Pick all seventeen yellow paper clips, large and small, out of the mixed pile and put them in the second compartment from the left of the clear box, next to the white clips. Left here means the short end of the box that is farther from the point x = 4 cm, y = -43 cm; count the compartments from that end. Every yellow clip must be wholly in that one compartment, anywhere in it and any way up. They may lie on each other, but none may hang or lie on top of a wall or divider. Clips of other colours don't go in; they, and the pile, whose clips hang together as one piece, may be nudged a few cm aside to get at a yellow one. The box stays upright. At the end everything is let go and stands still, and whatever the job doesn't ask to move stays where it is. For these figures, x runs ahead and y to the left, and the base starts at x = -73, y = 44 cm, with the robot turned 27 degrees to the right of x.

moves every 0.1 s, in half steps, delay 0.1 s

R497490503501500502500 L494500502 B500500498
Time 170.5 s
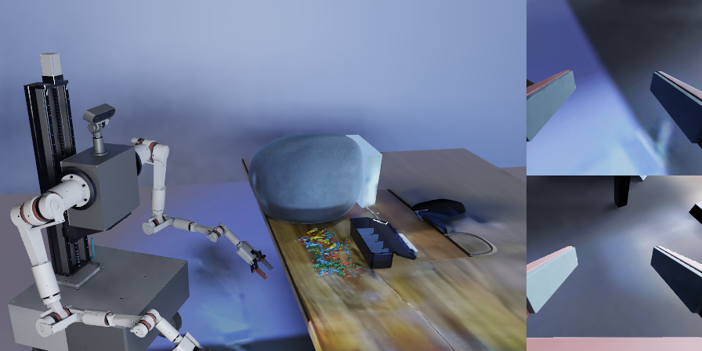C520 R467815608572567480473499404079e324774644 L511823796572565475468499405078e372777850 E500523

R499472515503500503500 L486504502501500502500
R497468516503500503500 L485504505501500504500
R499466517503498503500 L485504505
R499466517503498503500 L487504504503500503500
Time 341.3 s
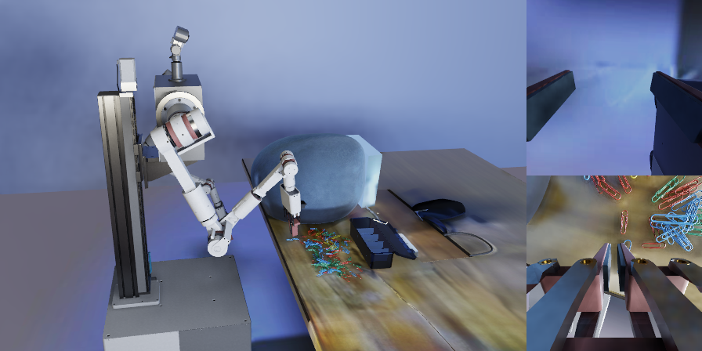C520 R530710681510597523542516411008e465696656 L460801852530595506519500402078e356687841 E500523

Re502500490
hold
hold
hold
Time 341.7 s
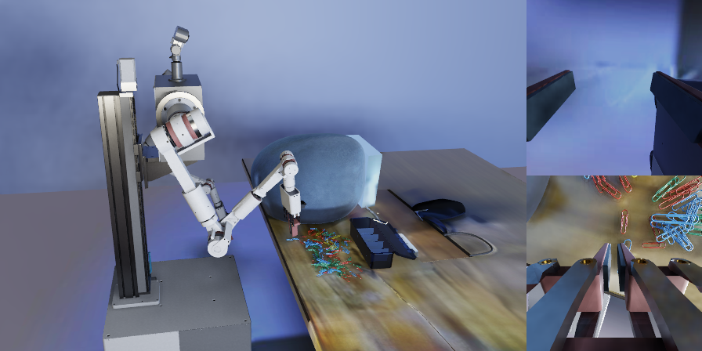C520 R530711681510597522543516411008e465697655 L460801852530595506519500402078e356687841 E500523

hold
R502504500502498498500
R502510500503496496500
R498512502
R496510501
R504504501
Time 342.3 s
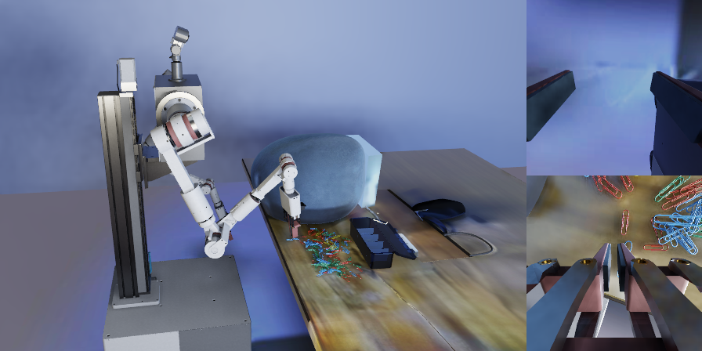C520 R530712682511596524544516412008e463697654 L460801852530595506519500402078e356687841 E500523

R514498499
R518498499
R518500501
R518498501
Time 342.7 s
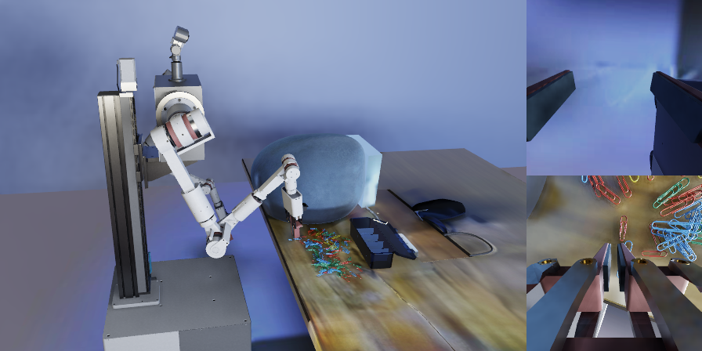C520 R533713682511596524544517412008e464697654 L460801852530595506519500402078e356687841 E500523

R518498501e514496488
R516500503e512498488
R512500500
R515488505502484498500
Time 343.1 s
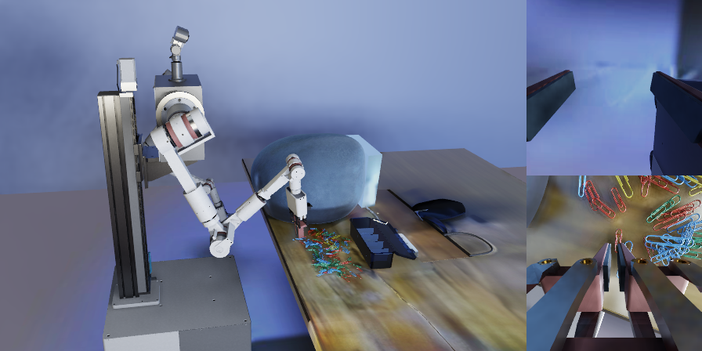C520 R536713682511596524545517412008e468696652 L460801852530595506519500402078e356687841 E500523

R520478512505470497500
R526486513503474496500
R524494511500480498500
R521496510502482498500
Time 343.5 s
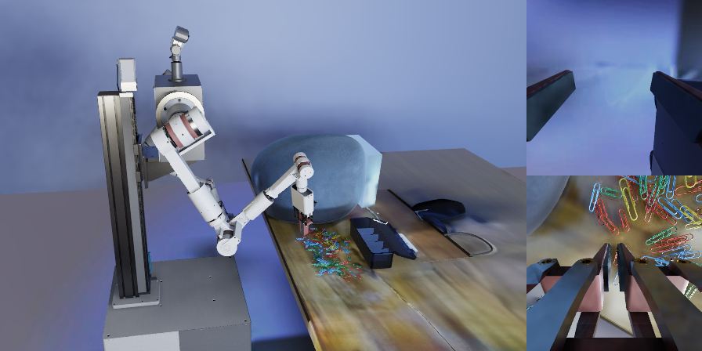C520 R541711684508596528560518422008e474694651 L460801852530595506519500402078e356687841 E500523

R519498508502484498500
R517498507500486498500
R517498509500486498500
R515498507502488498500
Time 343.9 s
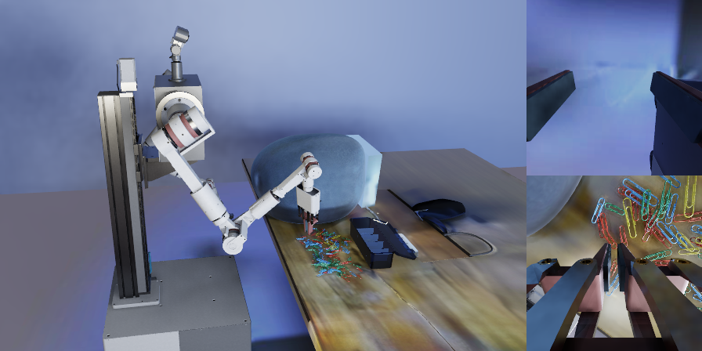C520 R545710686506595530569518430008e478692650 L460801852530595506519500402078e356687841 E500523

R513498504502490498500
R511498506500490500500
R509498506500490500500
R506498503
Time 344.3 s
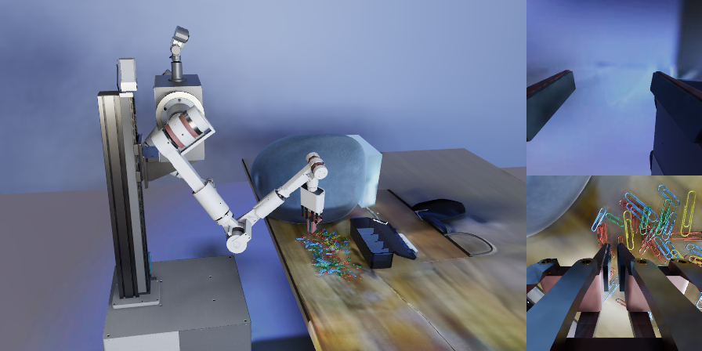C520 R547710688504595531575518436008e481691649 L460801852530595506519500402078e356687841 E500523

R506498501500498500500
R508500503500496500500
R508500503502494498500
R508498503
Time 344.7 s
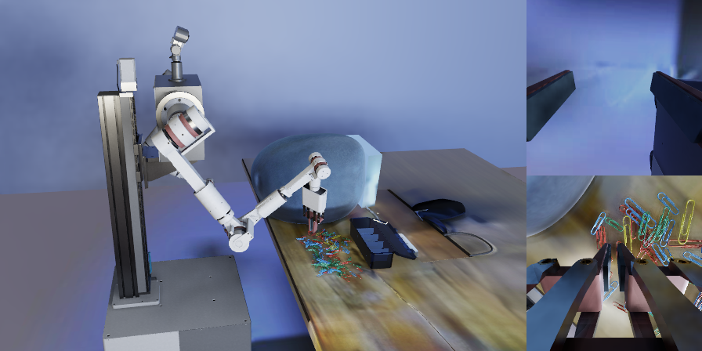C520 R549710689503595532577518439008e483690649 L460801852530595506519500402078e356687841 E500523

R508500503500496500500
R508500503
R508498503500496500500
R508498503500494500500
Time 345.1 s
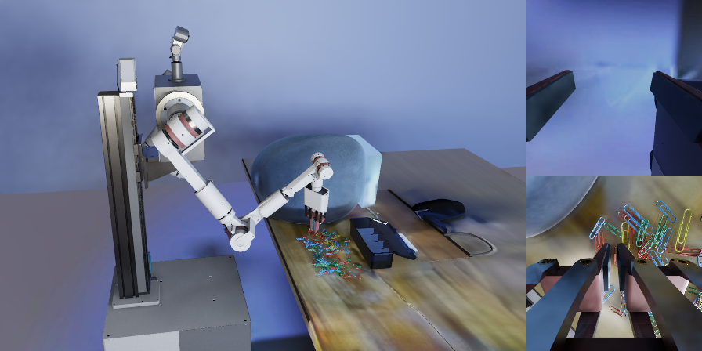C520 R550710689503595532579518441008e484690649 L460801852530595506519500402078e356687841 E500523

R508500503500494500500
R508500501
R508498501500496498500
R506498503
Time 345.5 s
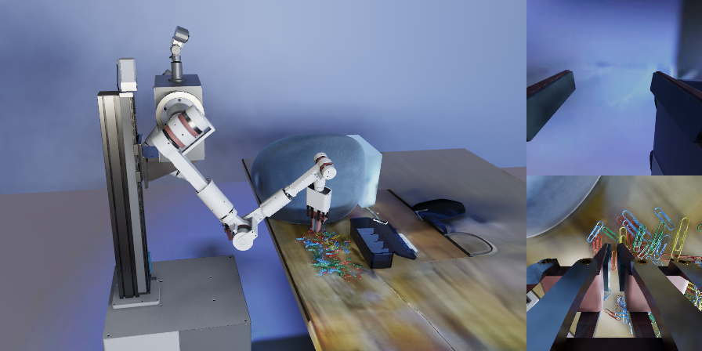C520 R552710690502595532581518444008e486689649 L460801852530595506519500402078e356687841 E500523

hold
hold
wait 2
R500504502
R500506502500498502500
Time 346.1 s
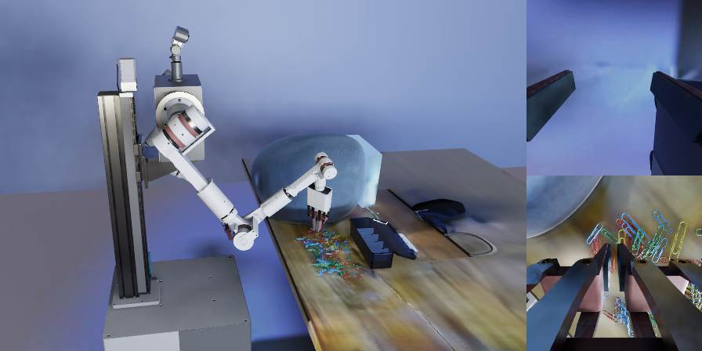C520 R553710690502595532582517445008e486689649 L460801852530595506519500402078e356687841 E500523

R498506502
R497508504
R497508504
R498506502
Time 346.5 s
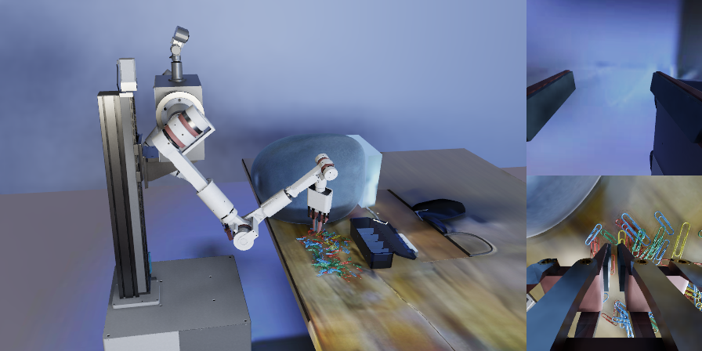C520 R553711691501595532582517446008e486689649 L460801852530595506519500402078e356687841 E500523

R498506502498500502500
hold
hold
hold
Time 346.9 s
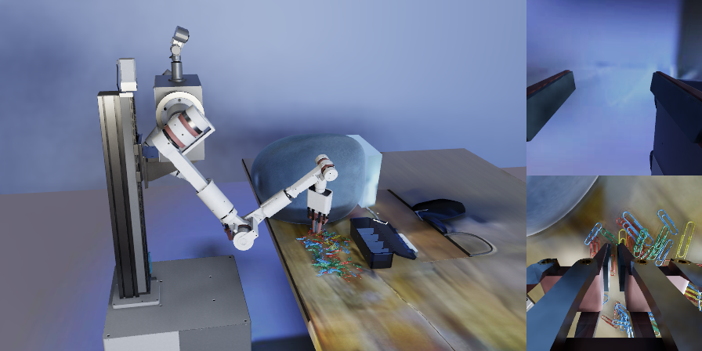C520 R552713691501595531582517446008e486689649 L460801852530595506519500402078e356687841 E500523

hold
R499498496
R498498491
R494498491
R490498488
R490500486
R490500486
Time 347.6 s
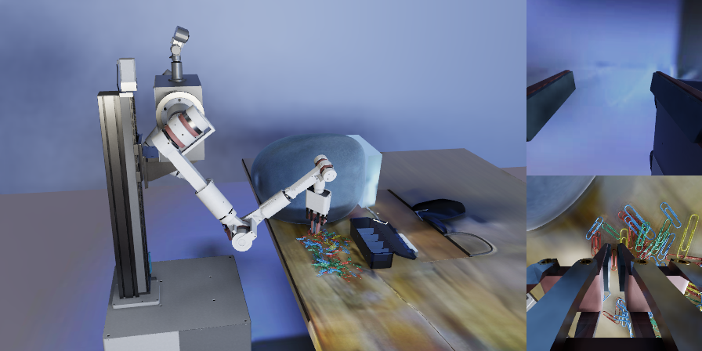C520 R551713689500595532582518446008e485690648 L460801852530595506519500402078e356687841 E500523

R488500488500502500500
R488500488500504500500
R491500492
R493500493500506500500
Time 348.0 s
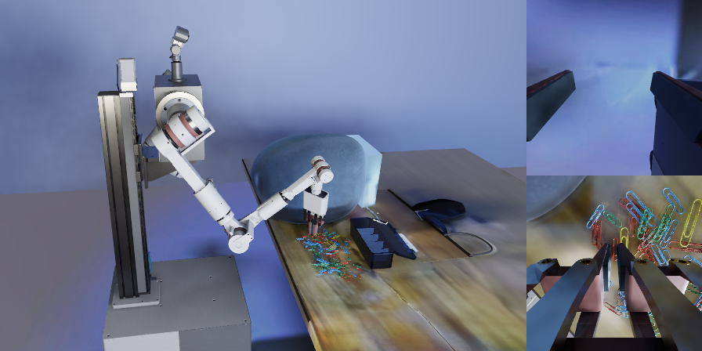C520 R548713687501595532582517445008e482691646 L460801852530595506519500402078e356687841 E500523

R493500493500512500500
R495500495500508500500
R494500497500506500500
R495500495500510502500
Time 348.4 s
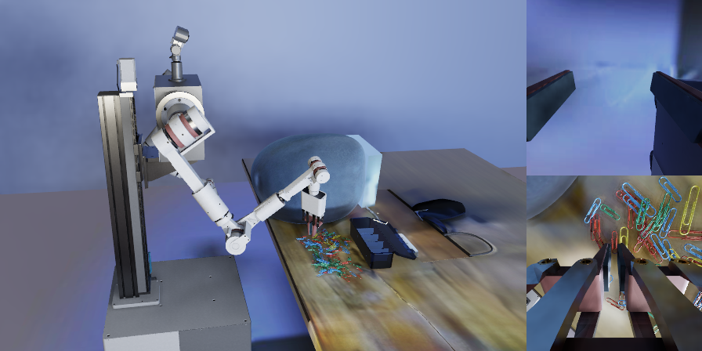C520 R548713685503595531579517441008e481692646 L460801852530595506519500402078e356687841 E500523

R501494494495506493500
R507488495489502482500
R505494497491500484500
R505500497494500489500
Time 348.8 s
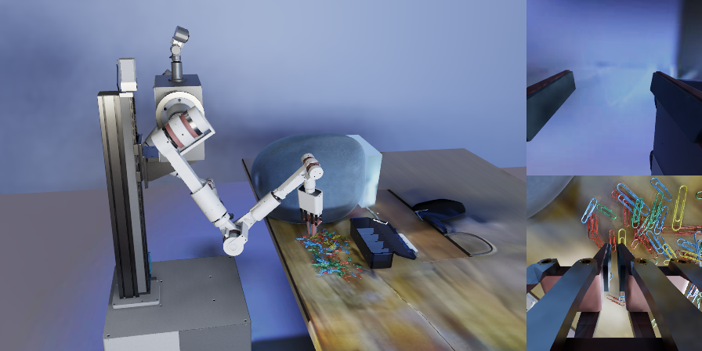C520 R548712684511596527577509437008e478693646 L460801852530595506519500402078e356687841 E500523

R507504495494500491500
R505504495494500491500
R503502496497500493500
R500494500
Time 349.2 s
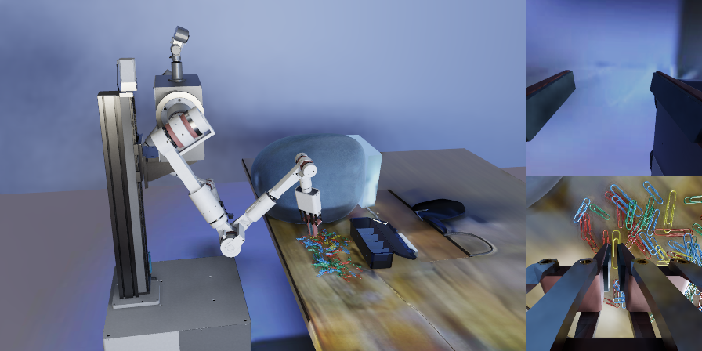C520 R549712684518596523577501436008e475694645 L460801852530595506519500402078e356687841 E500523

R500488502
R500492502
hold
hold
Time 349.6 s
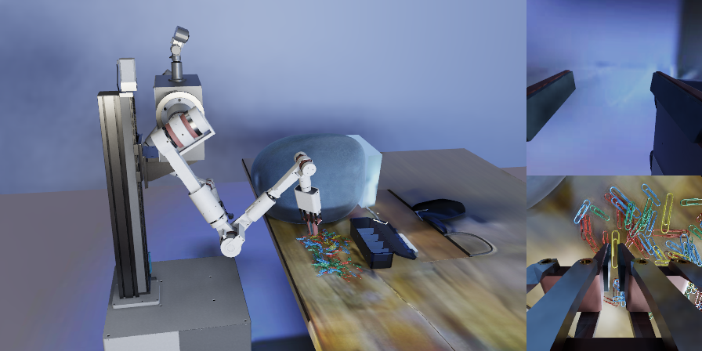C520 R549711683519596522577500437008e475694644 L460801852530595506519500402078e356687841 E500523

hold
R502502498500502500493
R503506496500502500493
R501506496502500500505
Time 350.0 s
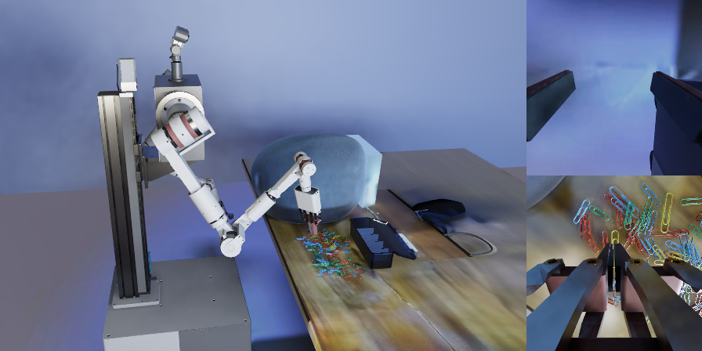C520 R549711683519596522577500436001e475694644 L460801852530595506519500402078e356687841 E500523

R500504498500500500507
R500504498500502500507
R500506500500500500505
R498508500
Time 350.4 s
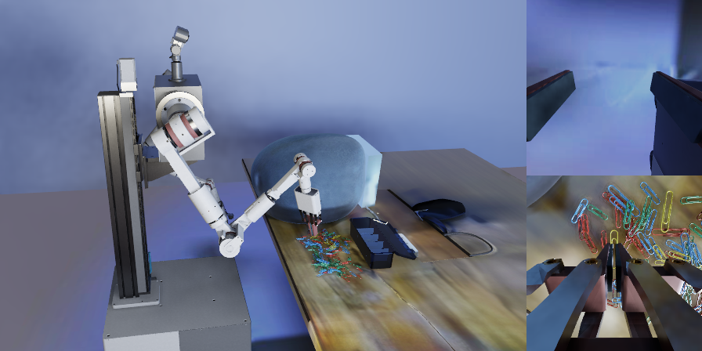C520 R549712683519595523577500436003e475694644 L460801852530595506519500402078e356687841 E500523

R498508500
R500504500
hold
hold
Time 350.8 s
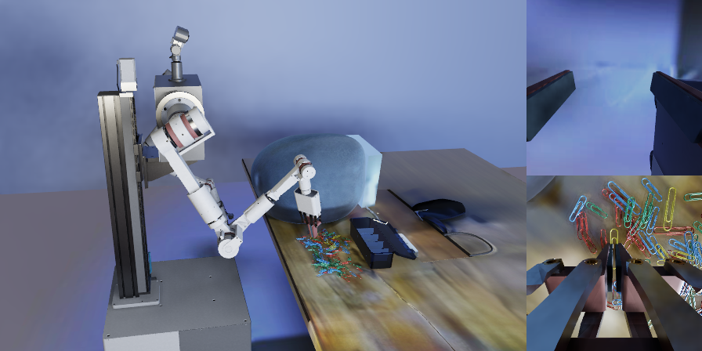C520 R549713683519595523576500435003e474695644 L460801852530595506519500402078e356687841 E500523

hold
R500500500500500500496
hold
hold
hold
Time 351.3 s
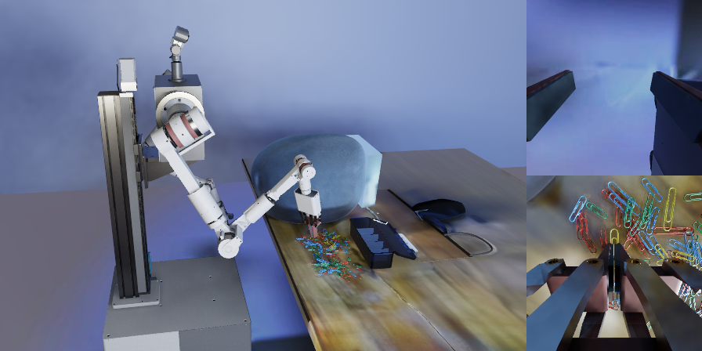C520 R549713683519595523576500436001e474694644 L460801852530595506519500402078e356687841 E500523

hold
R500480500
R500460500
R502472500
R504490501
hold
